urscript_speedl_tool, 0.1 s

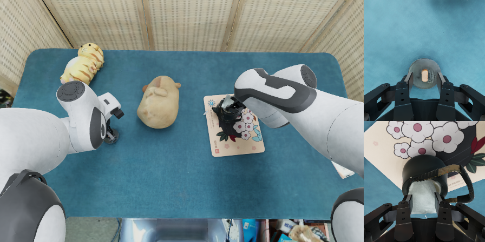R 198 797 394, -41 89 20, -44 0 -90, 34. L -268 835 283, 0 100 0, 69 0 -73, 40. Camera 879, 1 93 37, 100 -1 0

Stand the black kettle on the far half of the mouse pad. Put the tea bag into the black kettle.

speedl(in_tool([0.002, -0.001, -0.003, 0.00, 0.00, 0.00]), a=5) # right
rq_move(122) # right
speedl(in_tool([0.002, 0.001, 0.022, 0.00, 0.00, 0.00]), a=5) # left
rq_move(134) # left
